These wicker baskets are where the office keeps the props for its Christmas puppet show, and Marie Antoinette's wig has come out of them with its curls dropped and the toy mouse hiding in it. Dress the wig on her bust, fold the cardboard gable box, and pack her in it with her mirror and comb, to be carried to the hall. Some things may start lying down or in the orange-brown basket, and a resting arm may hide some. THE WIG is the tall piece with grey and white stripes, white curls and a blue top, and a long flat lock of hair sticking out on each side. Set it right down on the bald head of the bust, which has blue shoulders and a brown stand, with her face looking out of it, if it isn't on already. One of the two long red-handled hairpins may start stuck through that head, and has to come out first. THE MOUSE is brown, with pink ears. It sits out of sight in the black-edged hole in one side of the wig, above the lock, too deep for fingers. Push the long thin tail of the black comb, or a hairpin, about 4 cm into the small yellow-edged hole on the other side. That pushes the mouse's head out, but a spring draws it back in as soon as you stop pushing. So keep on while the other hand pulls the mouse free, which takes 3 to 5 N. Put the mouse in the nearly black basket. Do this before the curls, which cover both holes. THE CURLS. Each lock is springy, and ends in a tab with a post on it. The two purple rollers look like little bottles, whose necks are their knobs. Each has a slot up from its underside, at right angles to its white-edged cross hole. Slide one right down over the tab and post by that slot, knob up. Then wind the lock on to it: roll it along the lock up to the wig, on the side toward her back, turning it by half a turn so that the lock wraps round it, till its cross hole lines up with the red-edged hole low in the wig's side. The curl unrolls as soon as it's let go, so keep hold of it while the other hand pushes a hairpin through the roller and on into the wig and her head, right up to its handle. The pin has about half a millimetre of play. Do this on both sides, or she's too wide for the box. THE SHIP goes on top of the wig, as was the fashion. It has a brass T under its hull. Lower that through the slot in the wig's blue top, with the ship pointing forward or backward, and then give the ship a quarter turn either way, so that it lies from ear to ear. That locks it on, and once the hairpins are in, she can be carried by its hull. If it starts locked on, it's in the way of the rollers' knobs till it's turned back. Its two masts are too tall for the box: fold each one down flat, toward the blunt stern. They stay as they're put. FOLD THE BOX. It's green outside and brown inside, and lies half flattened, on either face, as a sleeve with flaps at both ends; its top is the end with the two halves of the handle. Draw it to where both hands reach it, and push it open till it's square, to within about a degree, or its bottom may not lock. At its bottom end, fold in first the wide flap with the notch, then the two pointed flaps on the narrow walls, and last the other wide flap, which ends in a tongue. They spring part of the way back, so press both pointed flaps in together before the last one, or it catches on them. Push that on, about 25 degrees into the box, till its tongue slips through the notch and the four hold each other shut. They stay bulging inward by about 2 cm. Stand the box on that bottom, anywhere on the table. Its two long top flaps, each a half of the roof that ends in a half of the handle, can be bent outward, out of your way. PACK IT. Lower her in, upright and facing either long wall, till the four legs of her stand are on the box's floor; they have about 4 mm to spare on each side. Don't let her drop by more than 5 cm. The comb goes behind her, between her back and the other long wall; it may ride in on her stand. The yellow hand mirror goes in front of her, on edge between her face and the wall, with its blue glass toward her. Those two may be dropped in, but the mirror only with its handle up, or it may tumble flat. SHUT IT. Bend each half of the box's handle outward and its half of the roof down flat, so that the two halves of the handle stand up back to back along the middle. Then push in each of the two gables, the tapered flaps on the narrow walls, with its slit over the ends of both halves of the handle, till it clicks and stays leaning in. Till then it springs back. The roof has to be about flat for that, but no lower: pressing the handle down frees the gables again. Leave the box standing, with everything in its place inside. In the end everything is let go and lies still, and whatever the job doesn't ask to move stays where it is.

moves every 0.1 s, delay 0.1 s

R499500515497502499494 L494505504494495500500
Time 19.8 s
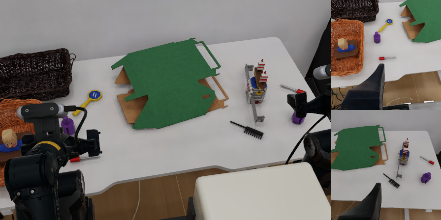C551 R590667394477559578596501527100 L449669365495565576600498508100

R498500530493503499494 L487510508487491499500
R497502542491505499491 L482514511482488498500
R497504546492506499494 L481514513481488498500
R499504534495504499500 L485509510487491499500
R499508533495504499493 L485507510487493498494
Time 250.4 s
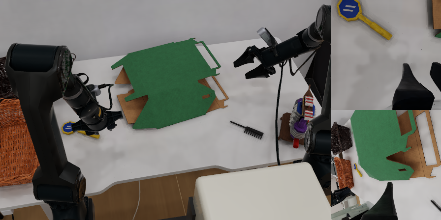C551 R566718467422562509562578508070 L456726412505594534597487522035

R480512516505497512500 L502489499506511501500
R481513515505498511500 L502489499507511500500
R480517517506498512500 L503488499507512500500
R478523519507498513500 L504487497508515501500
R483515514506498510500 L503489499507511501500
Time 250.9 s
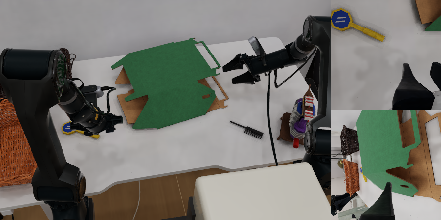C551 R558730473414550510551585512072 L458723410511591539599486504035

R489503508505498507500 L504488497508514501500
R494492505504498505500 L505485496510517501500
R496489505504499504500 L507482494512520501500
R497489504503499503500 L508481492514523502500
R497490503503499503500 L508481492514522502500
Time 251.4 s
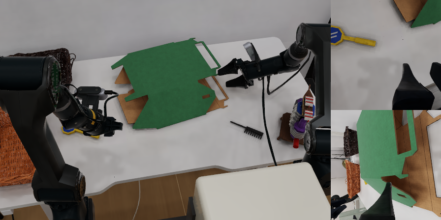C551 R555735475412546511547587514072 L461719407520587545597488480035

R497490503503498503500 L507483494513519502500
R497491503503498503500 L506485496511515501500
R497490503502499503500 L503489499508510501500
R497490503502499503500 L502490499507508501500
R497491503502498503500 L502490499507508501500
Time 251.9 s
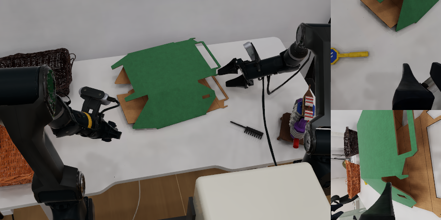C551 R555735475412546511547587514072 L463715404530582550590493458035

R497491503502498503500 L503489499508508501500
R497490503502499503500 L503490499507507501500
R497491501502499503500 L502491499506507501500
R497491501502498503500 L502491500506506501500
R497491501502498503500 L501493501505505501500
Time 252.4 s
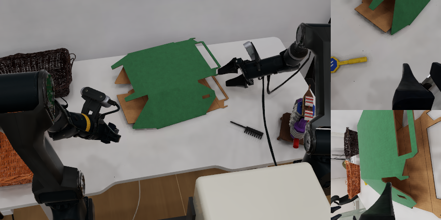C551 R555734476412546511547587514072 L465712402534579552586497449035

R497491501502498503500 L500494502504502501500
R497491501502498503500 L499495503503501500500
R497491501502498503500 L498496503
R498492502502499502500 L499496503
R498495502 L499496503
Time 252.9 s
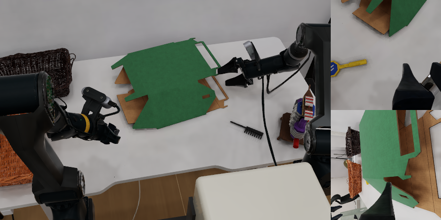C551 R555733475411544511546588515072 L465711402535578552584498446035

R499497502 L499496503
R499497502 L498497503
R500497502 L499497503
R500497502 L499496503
R500497502 L499496503
R499497502 L498497503
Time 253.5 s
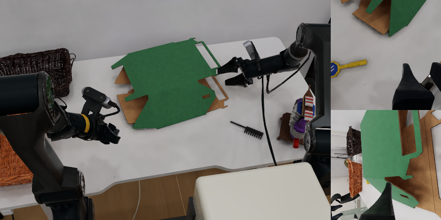C551 R554733475411544511545588516072 L465711402535578552584498446035

R499497502 L498497503
R500497501 L498497503
R500497501 L499496503
R500497501 L499496503
R500497501 L499497503
R500497501 L498497503
R500498501 L498497503
L498497503
L499497503
L499496503
L499497503
L498497503
L498497503
R488499502500500502500 L498497503
R477498505499499503500 L499497503
R469498507499499504492 L499497503
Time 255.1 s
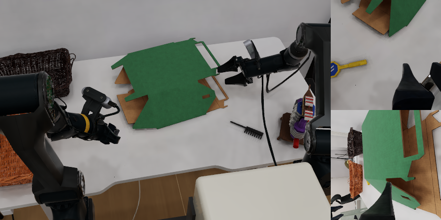C551 R553732476410543511544588516072 L465711402535578552584498446035

R465500506497499505492 L499497503
R469502504496500504488 L498497503
R473503503496501504492 L498497503
R483502502497501502481 L498497503
R491501501497501501485 L499497503
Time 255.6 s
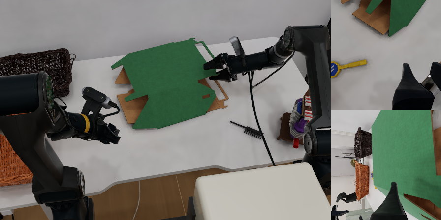C551 R540730479408538509539590517054 L465711402535578552584498445035

R497501500497501500478 L499497503
R499500501498501500485 L498497503
R500498501499501500478 L498497503
R500497501499501500484 L498496503
R500497501499501500477 L499497503
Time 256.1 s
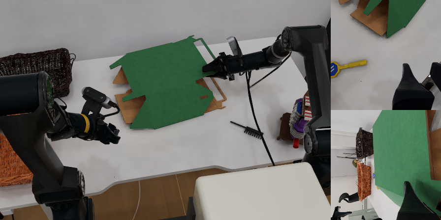C551 R539729479408537509538591515020 L465711402535578552584498445035

R500498500499501499484 L499497503
L499496503
R501502500 L498497503
R501502500 L498497503
R501502500 L498497503
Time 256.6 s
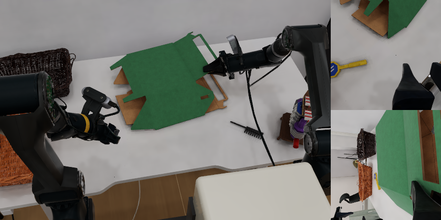C551 R538728479408537509538591515002 L465711402535578552584498445035

R499499499502501492498 L498497503
R498496498505501485498 L499496503
R496494498507501479498 L499496503
R497494498508501477498 L498497503
R498495499508501476498 L498497503
R499496499508501476498 L498496503
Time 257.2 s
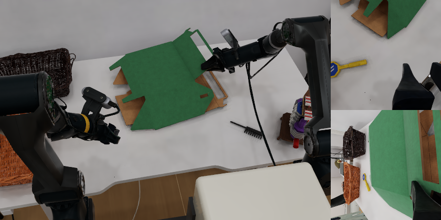C551 R536724479417554513555580522002 L465711402535578552584498445035

R500497501508500476498 L499496503
R501498503509499476498 L498497503
R503498506509498476498 L499497503
R504498508510496477498 L498496503
R503496512511496477498 L499496503
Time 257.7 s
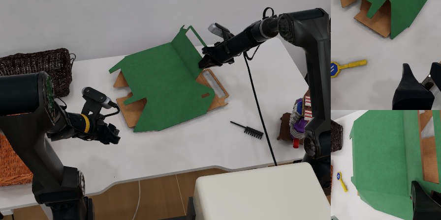C551 R535722478436575516575558533002 L465711402536578552584498445035

R502494514512495478498 L498497503
R502494514513495479498 L498496503
R502494514514495479498 L498496504
R501494515514495479498 L499496503
R500493516515495480498 L499496503
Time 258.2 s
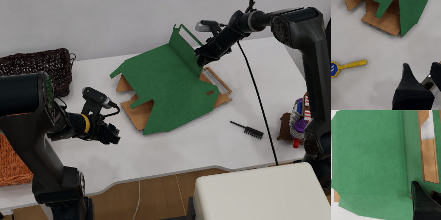C551 R534721480457588520583530547002 L465711402536578552584499445035

R500492516516494481498 L498496504
R500492516517494482498 L498497504
R501491519517492484498 L498496504
R501490522516490485498 L498496503
R505490528513485491498 L498496504
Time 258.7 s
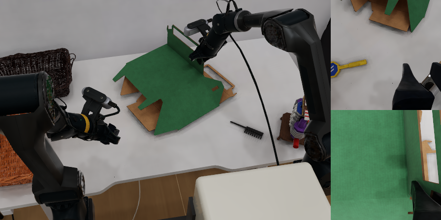C551 R535720483478593531580499560002 L465711402536578552584499445035

R508493531508482496498 L498496504
R512500530501481501498 L498496503
R515504528497484504498 L498496503
R514506523495488505498 L499496504
R510506519496490505498 L499496504
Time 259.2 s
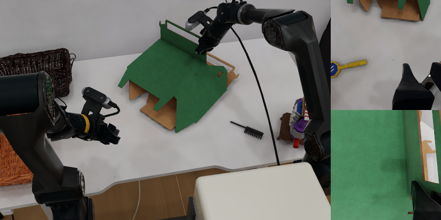C551 R537718493472591529563494577002 L465711401536578552584499445035

R507506515497492504498 L498496504
R506506513498494503498 L498496504
R506506512498495502498 L498496504
R506505512498496501498 L498496504
R507505512499496501498 L498496504
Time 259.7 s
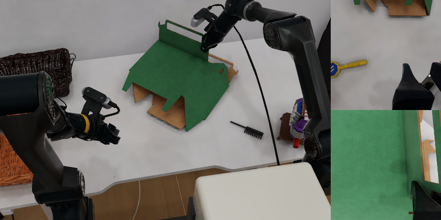C551 R539719497464591520554502584002 L465711401536578552584499445035

R507505512499497501498 L498496504
R507505510499498501498 L499496503
R506504508 L499496504
R505503506 L498496504
R504502505 L498496504
